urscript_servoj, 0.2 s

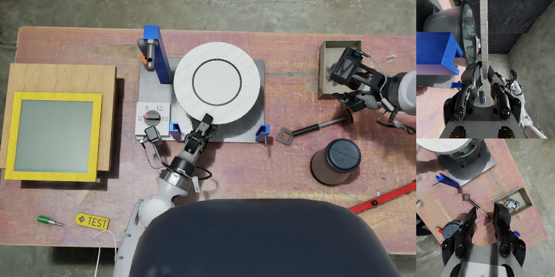R joints -17 -21 10 -93 -20 -34 40, 461 -271 208, 28 50 -82, 87 -50 0, 37. L joints 103 -98 -77 -86 11 -24 -12, 394 29 150, 90 -44 -1, 2 2 100, 10. Camera 188 23 1067, 17 0 -98, 3 -100 0
servoj([-0.2966, -0.3695, 0.1717, -1.6157, -0.3526, -0.5904, 0.6905]) # right
rq_move(178) # right
servoj([1.8058, -1.7043, -1.3354, -1.5078, 0.1872, -0.4266, -0.2061]) # left
rq_move(234) # left

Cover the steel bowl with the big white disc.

rq_move(175) # right
servoj([1.7761, -1.7096, -1.3314, -1.4659, 0.2034, -0.4518, -0.1976]) # left
rq_move(255) # left
